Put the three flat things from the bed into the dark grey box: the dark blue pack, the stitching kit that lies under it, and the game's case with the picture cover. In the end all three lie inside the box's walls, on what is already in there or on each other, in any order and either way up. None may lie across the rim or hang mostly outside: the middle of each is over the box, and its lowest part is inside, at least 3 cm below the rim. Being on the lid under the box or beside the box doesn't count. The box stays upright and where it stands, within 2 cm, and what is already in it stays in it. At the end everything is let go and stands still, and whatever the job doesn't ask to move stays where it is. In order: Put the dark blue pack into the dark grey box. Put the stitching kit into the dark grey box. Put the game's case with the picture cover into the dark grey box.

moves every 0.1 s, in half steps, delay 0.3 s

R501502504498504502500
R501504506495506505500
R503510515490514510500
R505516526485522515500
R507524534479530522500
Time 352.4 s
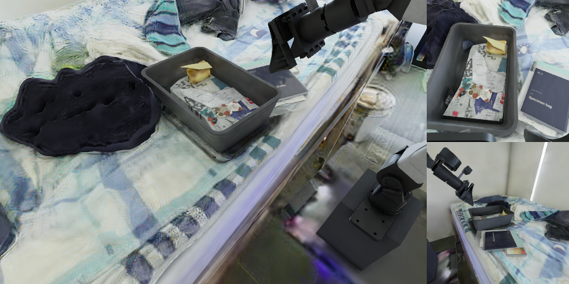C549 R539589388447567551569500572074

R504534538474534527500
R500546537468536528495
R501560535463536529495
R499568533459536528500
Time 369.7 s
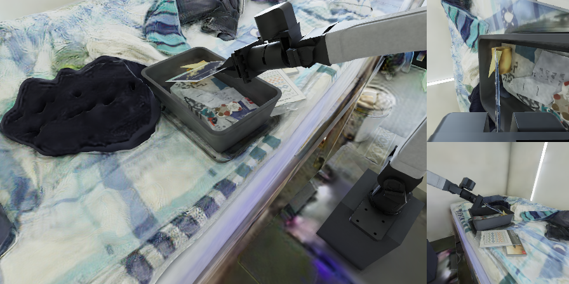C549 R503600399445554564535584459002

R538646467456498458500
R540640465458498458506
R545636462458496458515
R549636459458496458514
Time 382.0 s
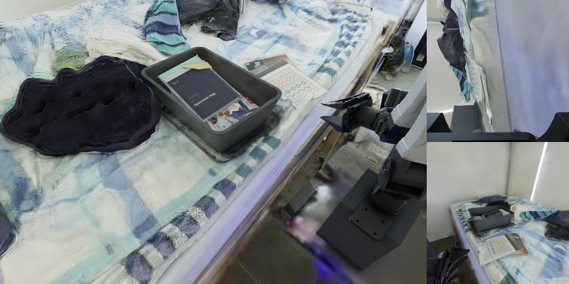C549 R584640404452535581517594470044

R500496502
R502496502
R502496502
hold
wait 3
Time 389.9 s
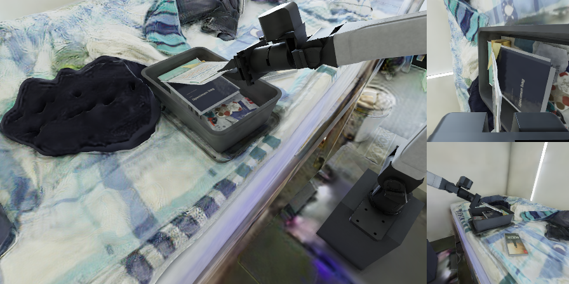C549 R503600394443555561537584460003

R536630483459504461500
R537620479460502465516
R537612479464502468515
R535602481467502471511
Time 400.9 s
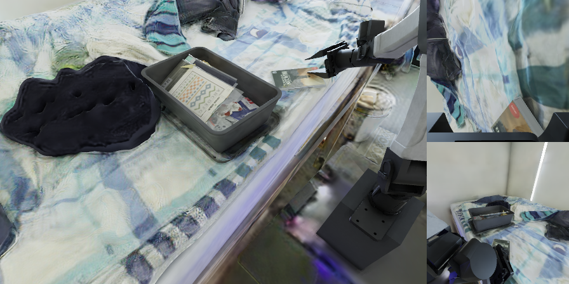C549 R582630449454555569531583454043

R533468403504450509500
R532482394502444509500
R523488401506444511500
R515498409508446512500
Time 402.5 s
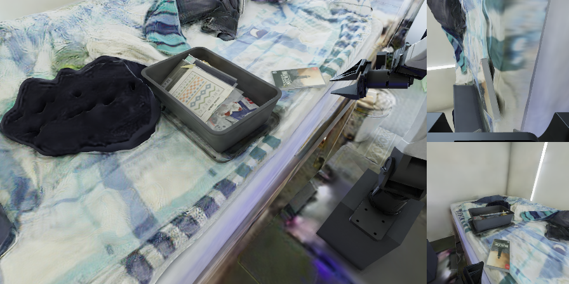C549 R596635427422538549531593479043

R495516485501498506500
R495510485
R495504485
R493502486
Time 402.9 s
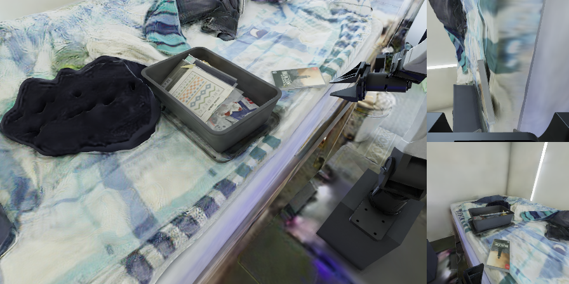C549 R596637427421535550529594481043

R493502486
R493502486
R494500489
R495498493
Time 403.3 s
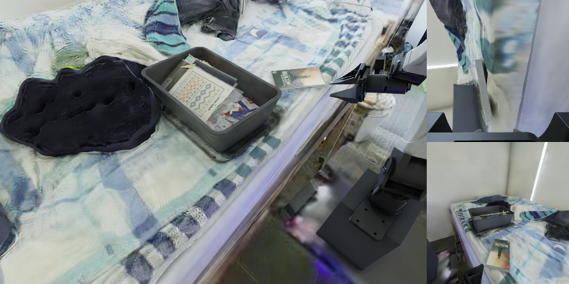C549 R596638427420534550528594481043

R498496498
R500496500
R500494500
R500494502
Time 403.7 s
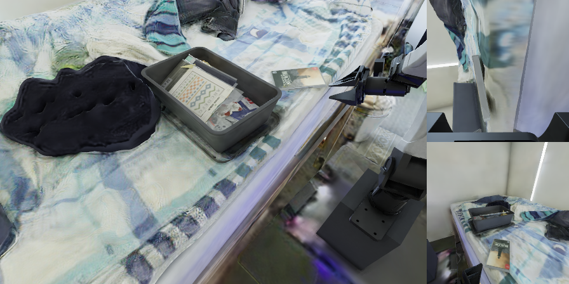C549 R595639426420534549527594480043

R500494502
R502494502
R500496500
R500496500
R500496500
R502494502
R497494516
R490492529
R472492547
R456492562502502500500
R445494568
R447502567500504500500
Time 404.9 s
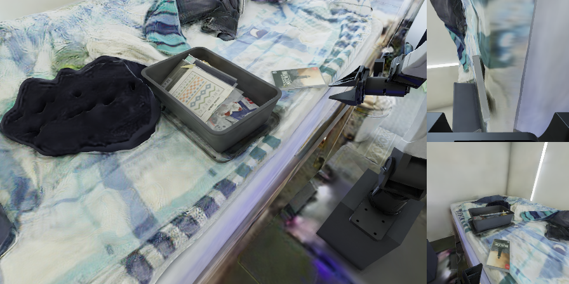C549 R595639426420533549527594481043

R471508553498508500490
R491514541496510499490
R502520529494510499463
R504524521492508498474
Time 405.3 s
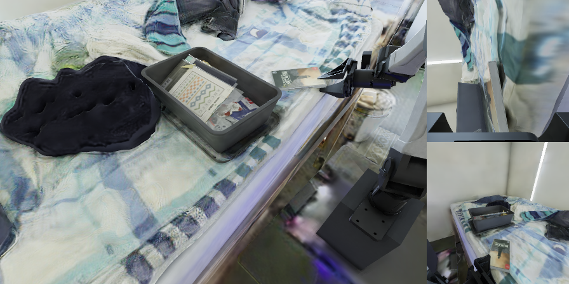C549 R586636432417530548526595485040

R503524517490506498480
R503528515488506498490
R503518513488506498491
R504506509489508496491
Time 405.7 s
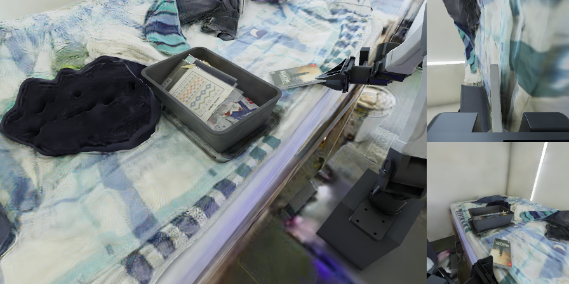C549 R585634435418528549525596488011

R504474509491508494491
R504444509491506494491
R500410512493508494491
R495380513497508493491
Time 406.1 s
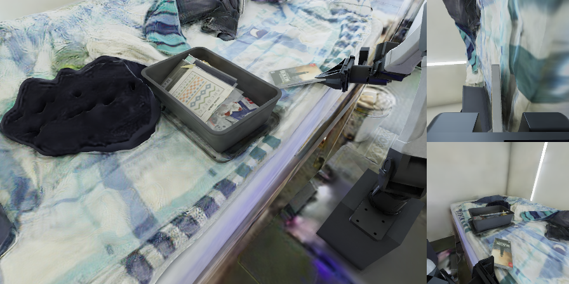C549 R585634436417527549524596486010

R481360512499508494492
R463346509500506498493
R450342506500504502493
R444342503499504504493
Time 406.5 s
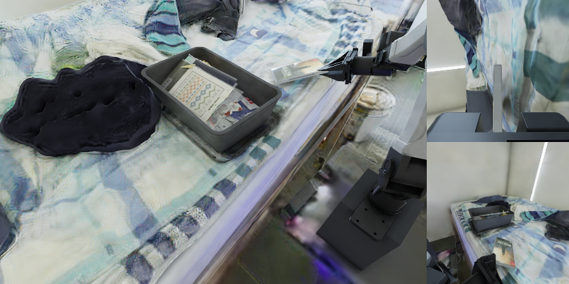C549 R585624439421533552526595481008

R457368499499504504493
R468394495497504504493
R482428490497502505493
R488450487
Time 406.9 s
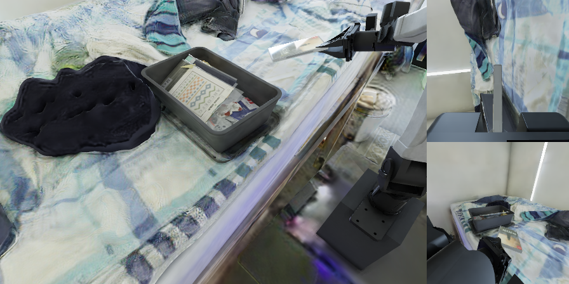C549 R579607442422533554527594482008

R489456483
R489456483
R489456483
R491458486506496501493
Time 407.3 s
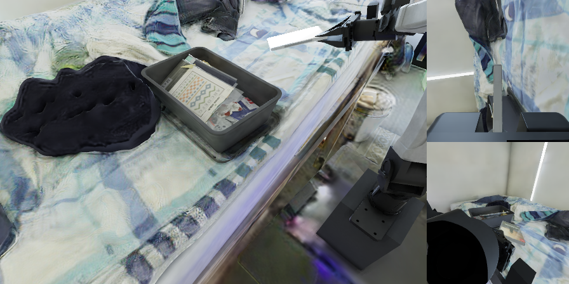C549 R577601443424534556526594479008

R490464488506496501493
R493478492
R497492495
hold
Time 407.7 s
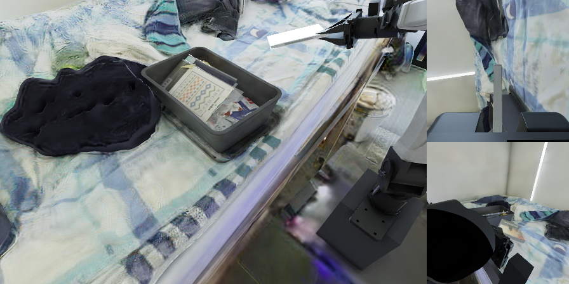C549 R577598441424533556526594478008

R498504498
R500504498
R500504500
R500504500
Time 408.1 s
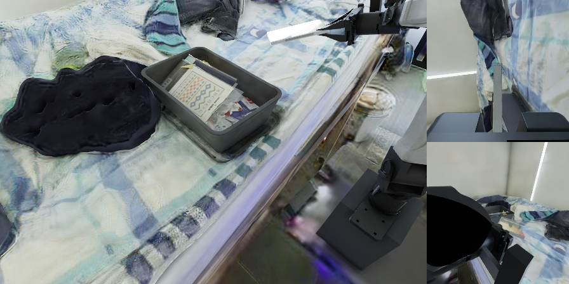C549 R576595441424532556526595480008

R502506502
R502506502
R502506502
R502506502
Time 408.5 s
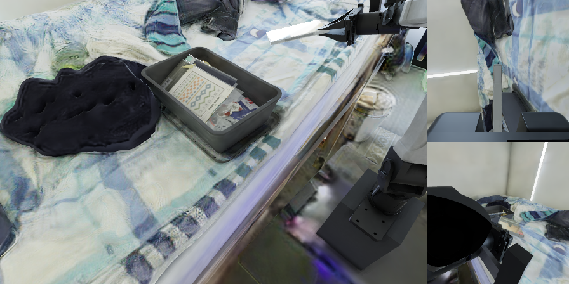C549 R576595441423532555525595480008

R502506502
R487504495500502500506
R474502488500504500500
R448498473498508498500
R431494461501512496500
R426484462503514495500
R431474469509518496500
R435476476509522496500
R438484475507526495500
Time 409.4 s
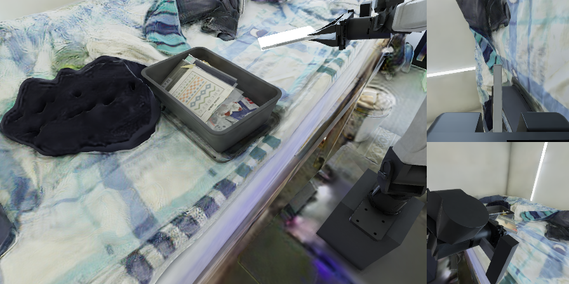C549 R567597435422534552525594476008

R458490487505522495500
R458490487505524495500
R454490486505524497500
R446492476505526497500
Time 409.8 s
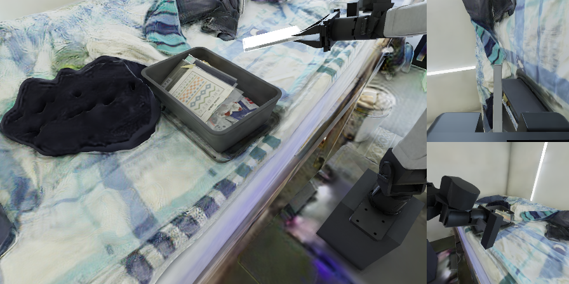C549 R553593427424535555526594476008

R457490483505522497500
R458488485507524497500
R458490485505526497500
R449494479505528497500
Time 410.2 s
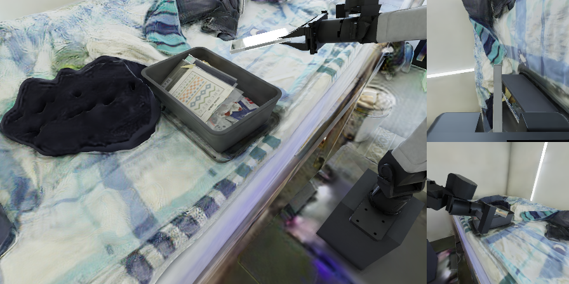C549 R543592422427537558527593474008

R462494484504522499500
R464496486502524498500
R464496488503526496500
R457498483503528496500
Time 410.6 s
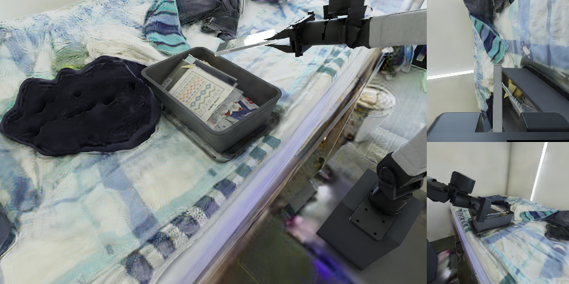C549 R532591417430538560527592473008

R445496472501524496500
R446494474501526496500
R455492482499530496500
R454490484499530496500
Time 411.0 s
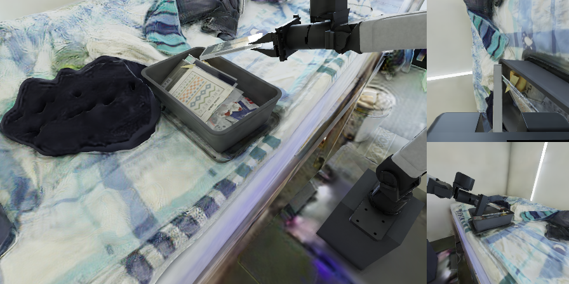C549 R522591411433540563528592471008

R450490487499530496500
R456498495499530496500
R470530498492528490500
R484560501485526485500
